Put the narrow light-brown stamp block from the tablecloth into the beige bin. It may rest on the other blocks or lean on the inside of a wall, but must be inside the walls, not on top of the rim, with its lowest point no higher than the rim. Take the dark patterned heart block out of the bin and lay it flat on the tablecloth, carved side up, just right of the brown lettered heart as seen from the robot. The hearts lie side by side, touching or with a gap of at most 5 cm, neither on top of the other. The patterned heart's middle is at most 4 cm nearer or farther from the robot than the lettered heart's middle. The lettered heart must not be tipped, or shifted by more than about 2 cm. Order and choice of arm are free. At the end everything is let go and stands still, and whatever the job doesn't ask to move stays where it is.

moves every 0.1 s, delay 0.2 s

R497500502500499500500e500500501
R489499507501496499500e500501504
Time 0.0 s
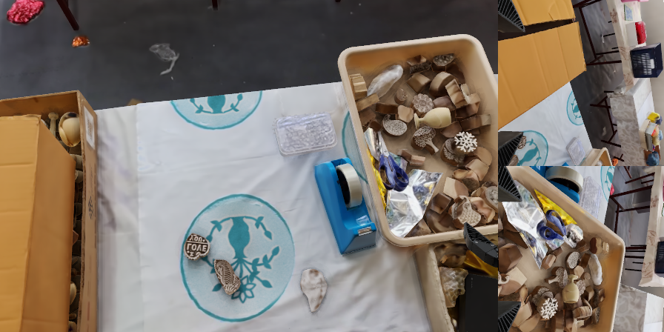C570 R608693302465558573590500543108e585684189 L393626259527557577594500467108e391626146

R476497515503491497500e499502508
R463496522504486496500e499503513
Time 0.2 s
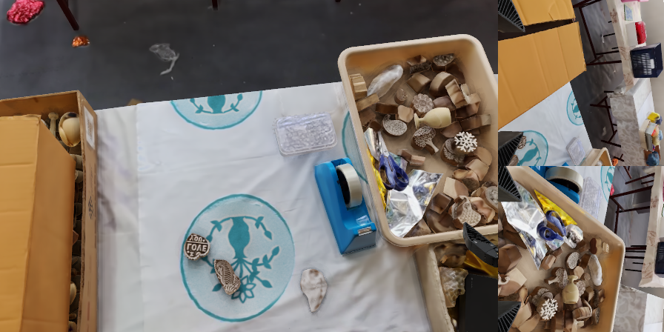C570 R607693302465558573590499544108e585684189 L393626259527557577594500467108e391626146

R451495526504482494500e499503518
R440492529506478493500e498503522
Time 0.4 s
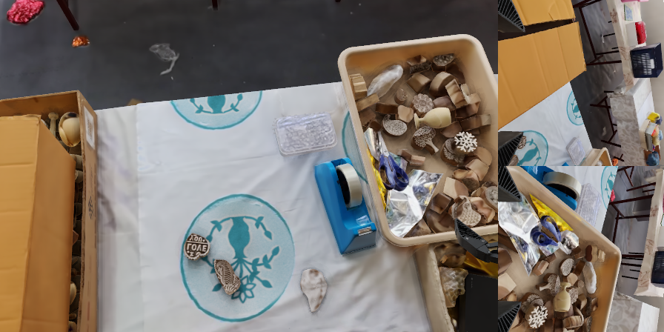C570 R601693305461557572586496551108e584685191 L393626259527557577594500467108e391626146

R428490529508474492500e497503524
R419491525508472490500e497503526
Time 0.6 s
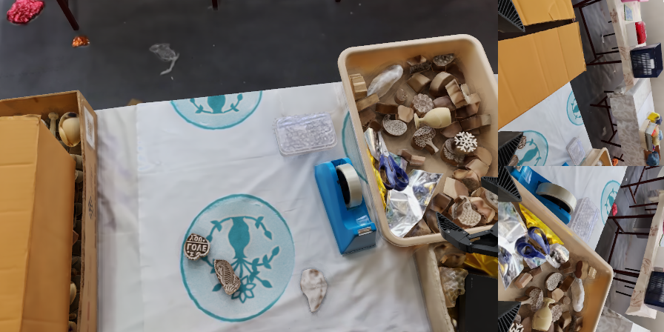C570 R590692310454557568578490562108e584685195 L393626259527557577594500467108e391626146

R410490519509469488500e496502528
R404490512511466486500e495501530
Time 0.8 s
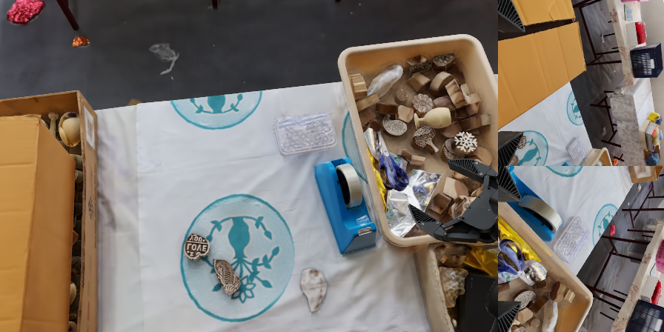C570 R571690316443557560560478577108e583686201 L393626259527557577594500467108e391626146

R401492503512464484500e495500531
R401496493512463483500e495498531
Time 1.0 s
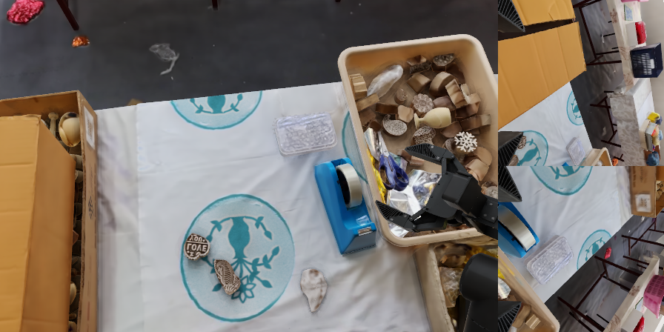C570 R551688318436558550537466587108e581686207 L393626259527557577594500467108e391626146

R404500482513462482500e495497531
R410505473515461480500e494496530
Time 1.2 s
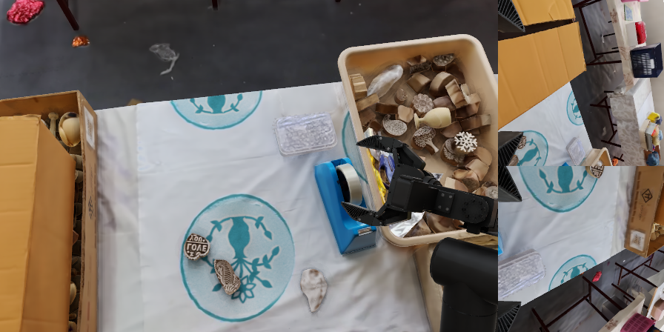C570 R536687317432561541516458589108e580686211 L393626259527557577594500467108e391626146

R418512465516460479500e494495530
R429518459516461478500e494494529
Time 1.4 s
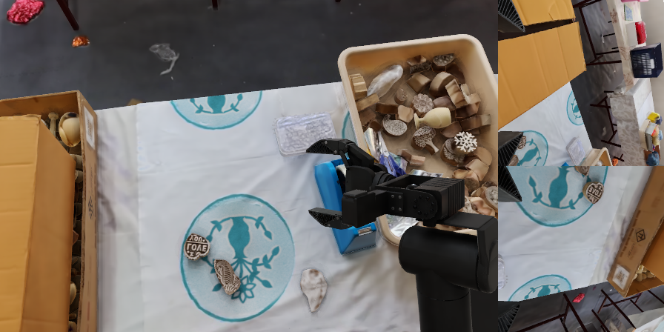C570 R512688309432568526477446581108e578685219 L393626259527557577594500467108e391626146

R442524455516462477500e495493528
R454528454516463476500e495492527
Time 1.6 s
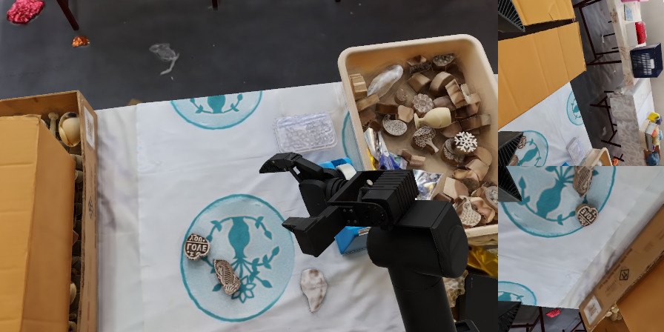C570 R501690303435574518454443568108e577685223 L393626259527557577594500467108e391626146

R467531457516464476500e496491525
R479533460516466478500e496491523
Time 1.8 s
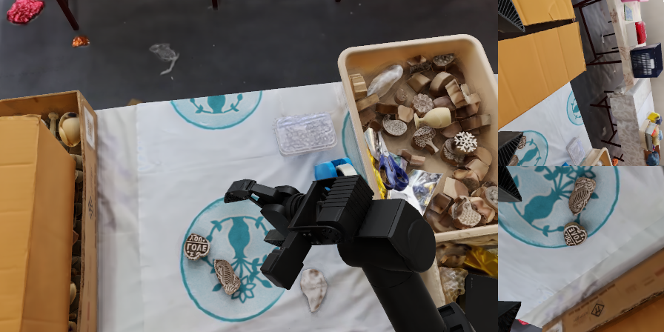C570 R490696293444582511429446545108e576683228 L393626259527557577594500467108e391626146

R490534466515468478500e498491519
R499533471514471479500e498492518
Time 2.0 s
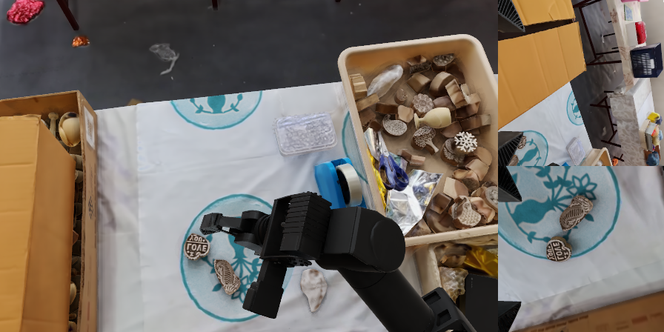C570 R483704282458590510410457511108e574681234 L393626259527557577594500467108e391626146

R504530477513474481500e499492516
R509528482512477483500e499493513
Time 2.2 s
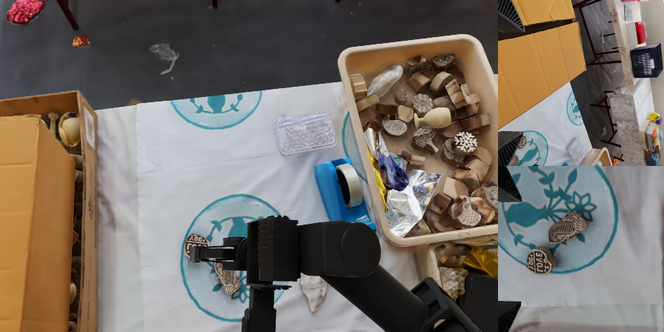C570 R483709277467594511406468493108e574680236 L393626259527557577594500467108e391626146

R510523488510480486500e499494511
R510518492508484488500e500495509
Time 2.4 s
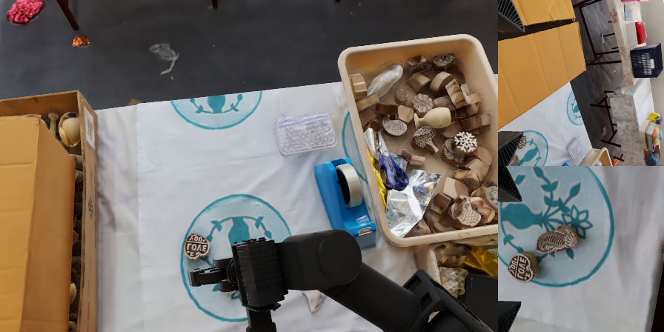C570 R484715272476596515406481473108e573679239 L393626259527557577594500467108e391626146

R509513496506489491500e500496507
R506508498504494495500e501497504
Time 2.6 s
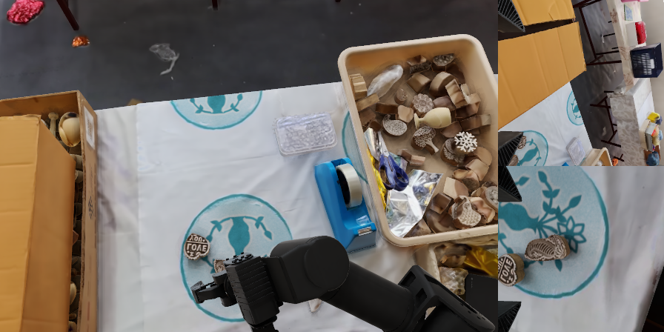C570 R486720269484597520410494457108e573677241 L393626259527557577594500467108e391626146

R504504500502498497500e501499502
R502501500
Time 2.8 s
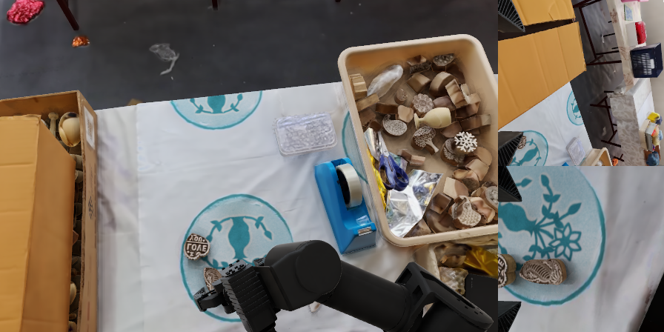C570 R487722269486597522412498453108e573677242 L393626259527557577594500467108e391626146

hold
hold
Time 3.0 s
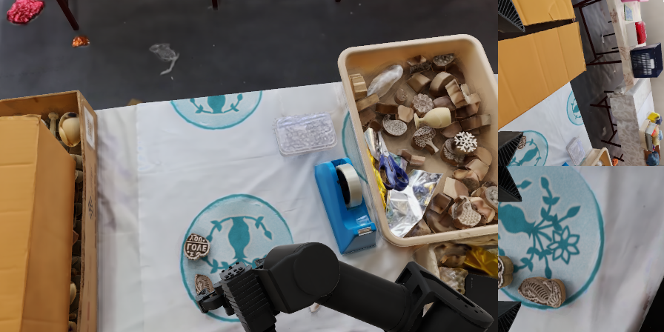C570 R488722269487597523412500452108e573677242 L393626259527557577594500467108e391626146

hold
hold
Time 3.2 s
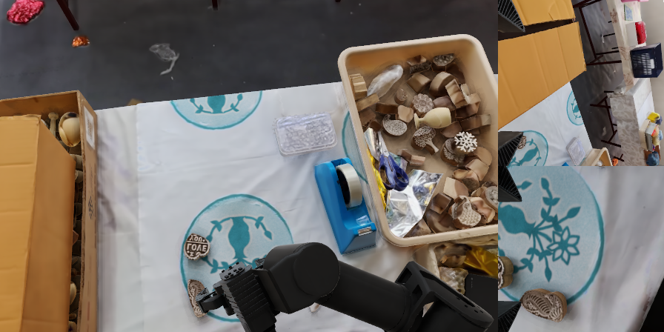C570 R488722269487596523412500452108e573677242 L393626259527557577594500467108e391626146

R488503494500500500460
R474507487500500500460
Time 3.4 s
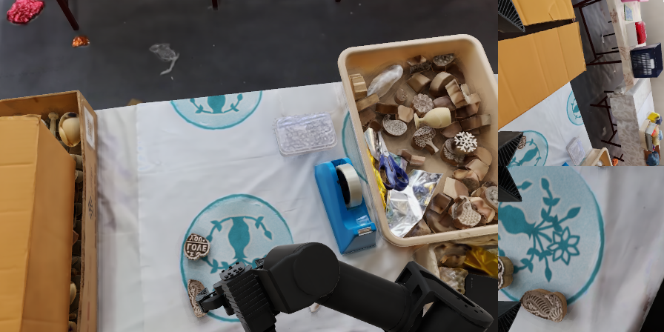C570 R488722269488596523412500452108e573677243 L393626259527557577594500467108e391626146

R474507485499499500463e486497508
R475509484499499500477e488494512
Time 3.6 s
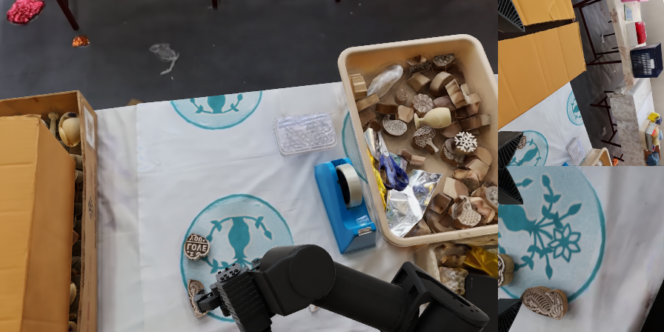C570 R485723268488596524412501452097e571677243 L393626259527557577594500467108e391626146

R476508490501500500493
R476508488
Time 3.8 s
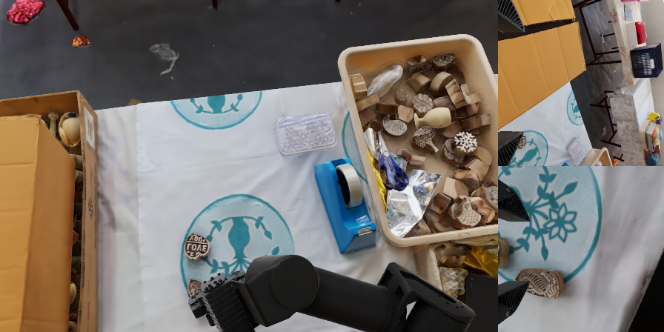C570 R479725264488597523412500452067e566677244 L393626259527557577594500467108e391626146

R485505492e493493511
R493510496e501489516
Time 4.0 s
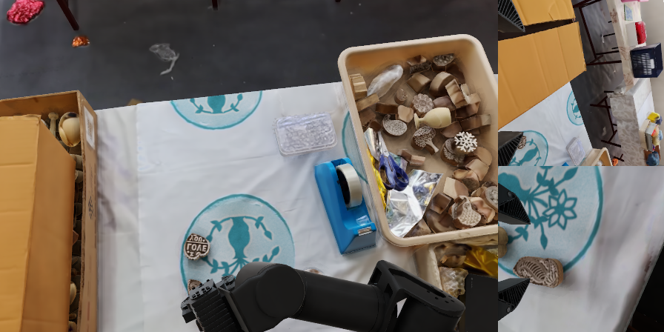C570 R475726262488596524412501452066e564676245 L393626259527557577594500467108e391626146

R499512505
R500514504
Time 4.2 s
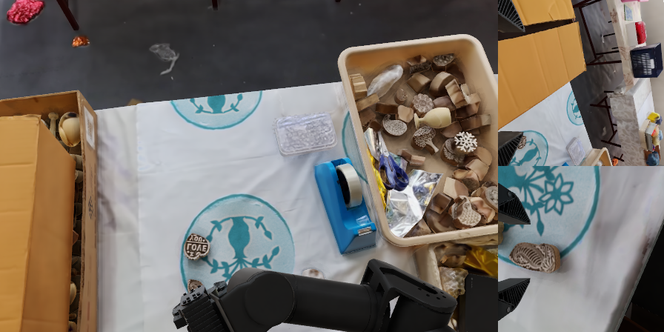C570 R472727260487597522412499452066e563675246 L393626259527557577594500467108e391626146

R499511502
R498509501e501490512
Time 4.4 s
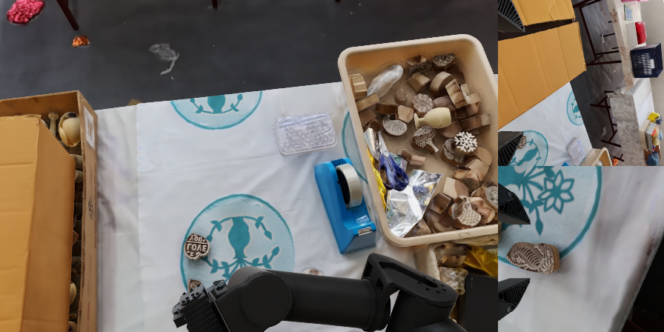C570 R471730261487596523412500452066e563674248 L393626259527557577594500467108e391626146

R497507500e501488515
R502506505
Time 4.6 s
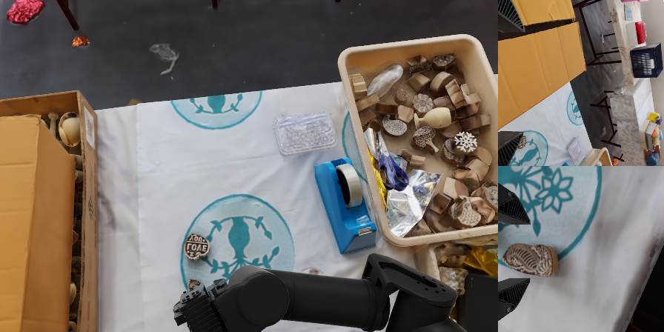C570 R471732261487596523412499452066e563674249 L393626259527557577594500467108e391626146

R501506502
R500506502
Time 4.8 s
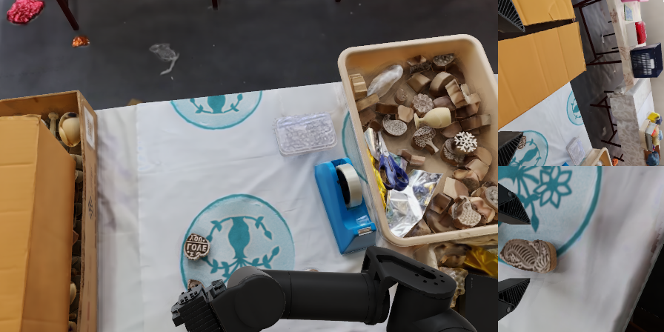C570 R470733261487596523413500452066e563672251 L393626259527557577594500467108e391626146

R500506502e500493508
R499504501e500492509
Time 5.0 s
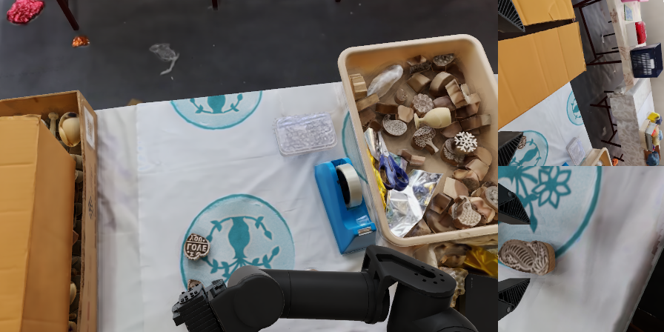C570 R470734261487596523413500452066e563671252 L393626259527557577594500467108e391626146

R501502502
hold
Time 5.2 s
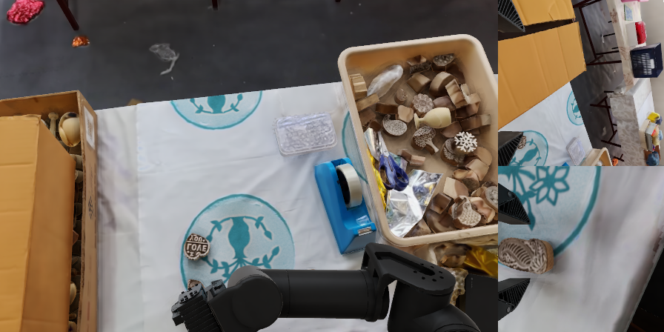C570 R470735261487596523412500452066e563670253 L393626259527557577594500467108e391626146

hold
hold
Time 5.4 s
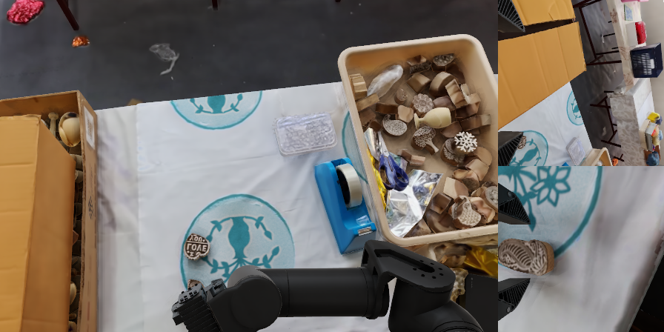C570 R470736261487596523413500451066e563669254 L393626259527557577594500467108e391626146

hold
R501500501499500500461
R501500501499500500461
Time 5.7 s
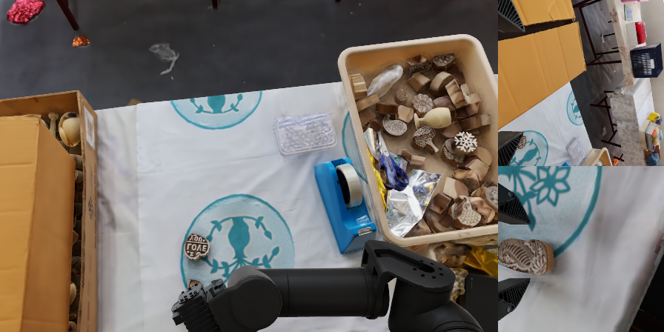C570 R470736261487596523413500452066e563669254 L393626259527557577594500467108e391626146

R501500501500500500470
R500500500500500500487
